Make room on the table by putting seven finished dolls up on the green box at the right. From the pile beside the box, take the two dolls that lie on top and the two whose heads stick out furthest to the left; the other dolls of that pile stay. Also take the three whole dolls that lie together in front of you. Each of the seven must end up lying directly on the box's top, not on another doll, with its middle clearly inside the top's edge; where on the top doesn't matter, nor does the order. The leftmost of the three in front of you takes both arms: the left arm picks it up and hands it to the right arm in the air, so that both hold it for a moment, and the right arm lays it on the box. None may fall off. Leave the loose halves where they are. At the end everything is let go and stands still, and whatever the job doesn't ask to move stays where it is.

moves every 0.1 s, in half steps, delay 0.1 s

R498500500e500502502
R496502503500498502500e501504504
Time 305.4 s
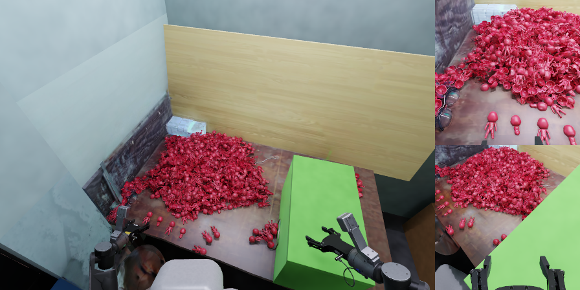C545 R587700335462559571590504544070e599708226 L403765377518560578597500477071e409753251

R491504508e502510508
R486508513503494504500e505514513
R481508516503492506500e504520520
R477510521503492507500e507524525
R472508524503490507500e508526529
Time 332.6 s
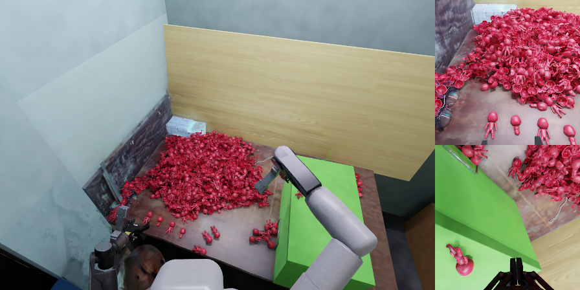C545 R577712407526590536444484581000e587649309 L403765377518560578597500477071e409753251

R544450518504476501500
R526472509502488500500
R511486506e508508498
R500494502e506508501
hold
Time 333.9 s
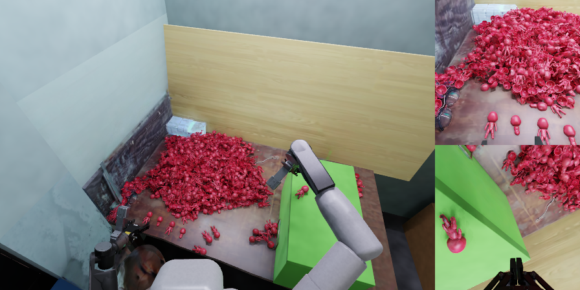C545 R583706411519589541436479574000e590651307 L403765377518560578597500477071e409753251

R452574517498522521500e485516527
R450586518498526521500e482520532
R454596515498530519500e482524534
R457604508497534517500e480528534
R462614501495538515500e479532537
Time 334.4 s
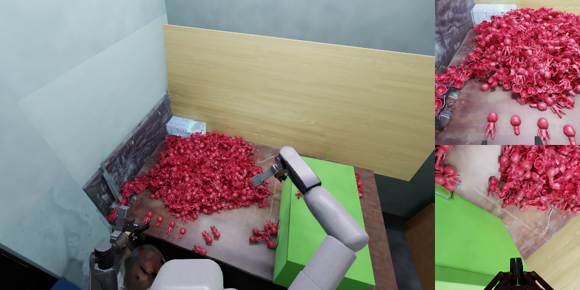C545 R570726416511592538463468587000e586656315 L403765377518560578597500477071e409753251

R468620494492542514500e477536537
R479626486492544510500e477540537
R491626473491544504500e476542535
R498626460489544498500e477542531
R504622448489544494500e477544531
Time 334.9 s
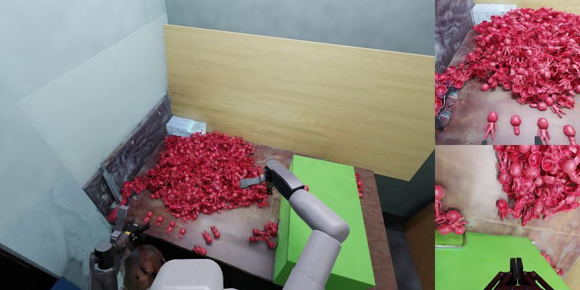C545 R565754413516595529504471596000e581665323 L403765377518560578597500477071e409753251

R508618437486542490500e477546527
R515610428485538487500e476546525
R517598421484534483500e478544523
R521584419482530483500e481542518
R517570421484526483500e483538516
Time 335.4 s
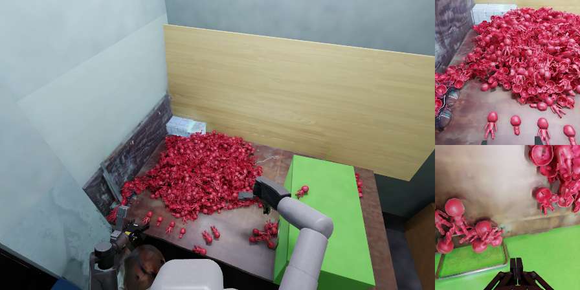C545 R569780397533594509536479591000e576675329 L403765377518560578597500477071e409753251

R517556430486522482500e486534511
R511544439487516486500e487528509
R505530454490512492500e491520506
R505516475495506493500e494512503
R502508491e496506503
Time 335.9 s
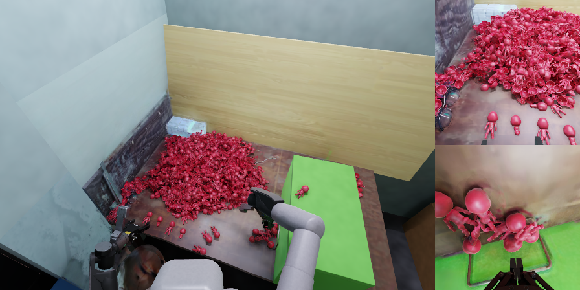C545 R573791382544589493548483586000e573682331 L403765377518560578597500477071e409753251

hold
hold
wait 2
R500502500500500502540
R500502500500500502540
R502502500500500500535
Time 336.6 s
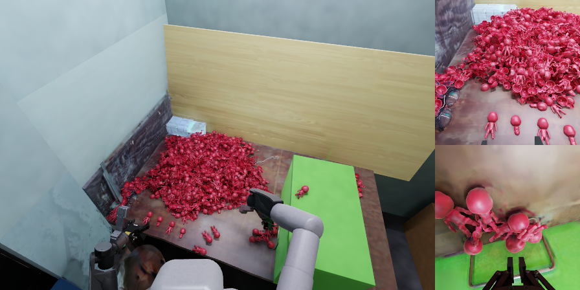C545 R573791381545589492548483586017e573683331 L403765377518560578597500477071e409753251

R502504500500500500516
R504506499500500500505
R504506501
R504510501
R506512501e511516496
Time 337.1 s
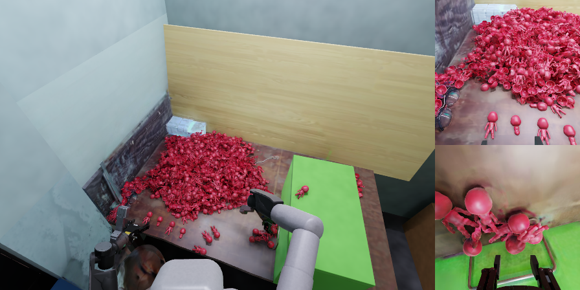C545 R574793381545589492548483586043e573683331 L403765377518560578597500477071e409753251

R504512501e511516496
R506512497
R507512497
R508512498
R506510499
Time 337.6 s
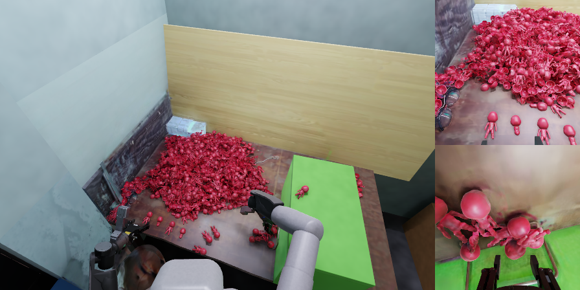C545 R575795381545589492548483586043e574686331 L403765377518560578597500477071e409753251

R506508501
R506508501
R506506501
R504506499
R504506501
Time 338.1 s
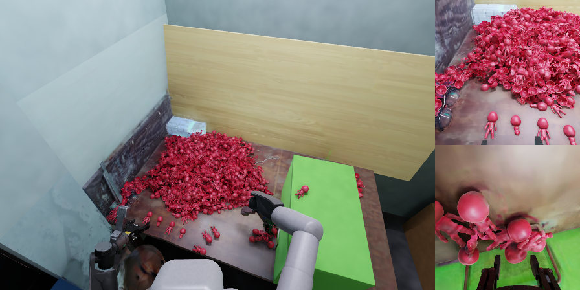C545 R576797381545589492548483586043e574688331 L403765377518560578597500477071e409753251

R506506499
R506506499
R504506499
R504506501
R504506501
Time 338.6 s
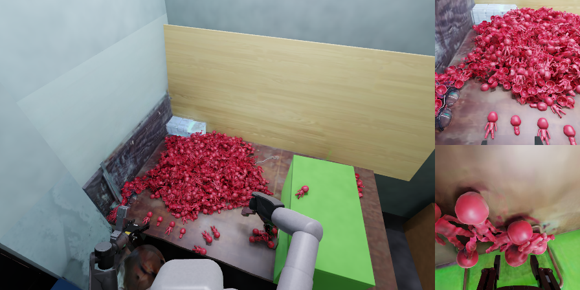C545 R577799381545589492548483586043e574689331 L403765377518560578597500477071e409753251

R504506499
R504506499
R504504501
R504504501
R504504499e509506494
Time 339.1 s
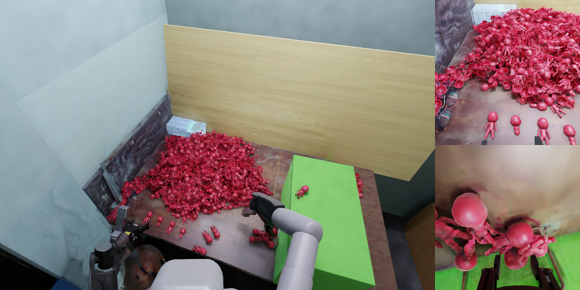C545 R577800381545589492548483586043e574690331 L403765377518560578597500477071e409753251

R502502500e509506494
hold
hold
hold
hold
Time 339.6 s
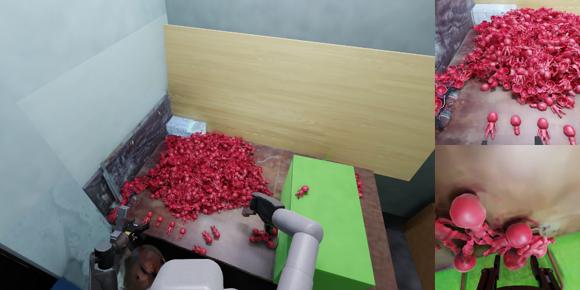C545 R577800381545589493548483586043e574691330 L403765377518560578597500477071e409753251

hold
hold
hold
hold
hold
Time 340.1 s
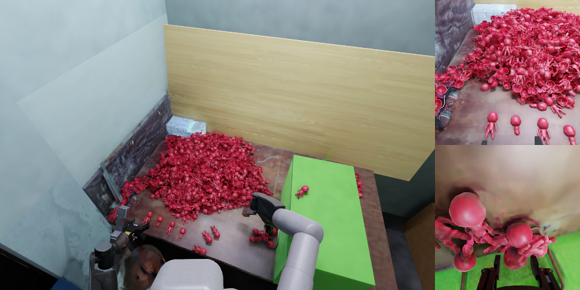C545 R578800381545589492548483586043e575691330 L403765377518560578597500477071e409753251

R500500500502500502460
R500500500502500502460
R500500500500500500469
R498500502500500500472
R500500502500500500473
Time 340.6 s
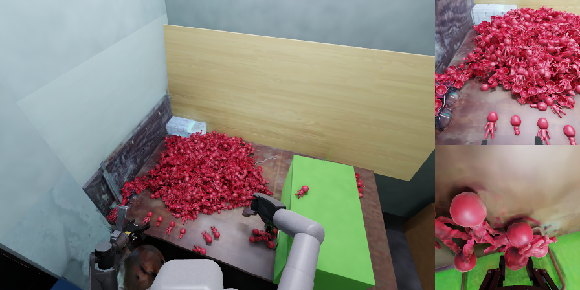C545 R578800381544589493548483586028e575691330 L403765377518560578597500477071e409753251

R500500500500500500473
R492480502
R483462505
R480442514502494500490
R481432518502488500490
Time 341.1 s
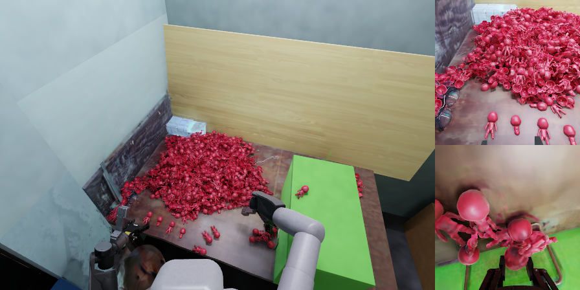C545 R576797381544589492549483586028e575689330 L403765377518560578597500477071e409753251

R489410529502476500490
R499394537502466500490
R504384542502462500490
R506382542504462499490
R506382542504462499490e530440464
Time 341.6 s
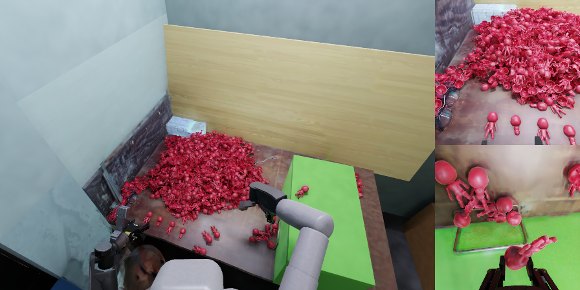C545 R574774388545589504524484596028e576670327 L403765377518560578597500477071e409753251

R504382540502462500490e535452461
R499386537502462502490
R499384539502462502490
R505384538502462502490
R508382539504464499490e526474464
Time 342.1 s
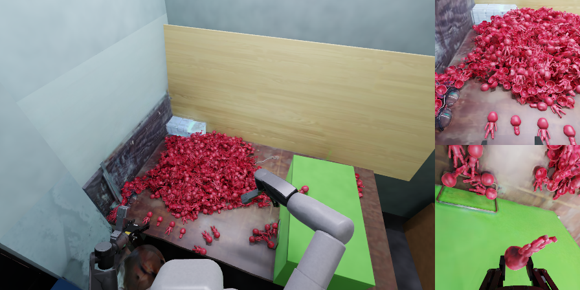C545 R574749396541590518492484598028e581657319 L403765377518560578597500477071e409753251

R510382541504466499490e525482469
R504384540503466504490
R516384540502466502490
R526384540504464501490
R537400536504464501490
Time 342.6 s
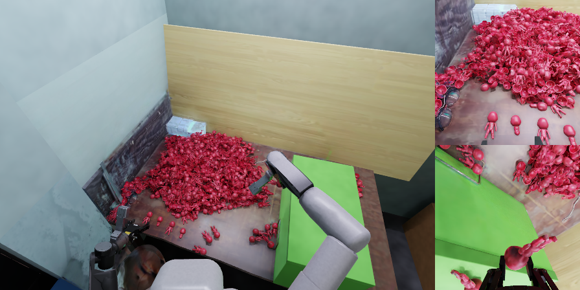C545 R576719406531590532456484588028e586651312 L403765377518560578597500477071e409753251

R546412530504464501490
R549436523502470500490
R547450520502476500490
R529474511502488502490
R513488504
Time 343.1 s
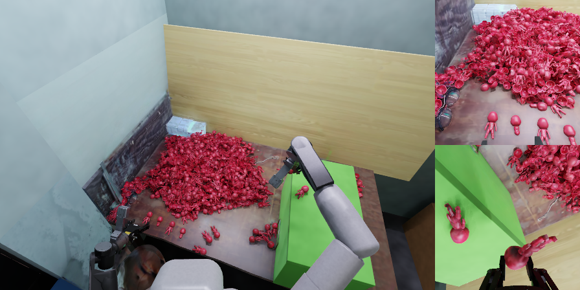C545 R585703412521590539433483573028e588650309 L403765377518560578597500477071e409753251

R502496502
hold
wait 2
R531516504e512512498
R603564505502500500490e539542489
R659612488e561568476
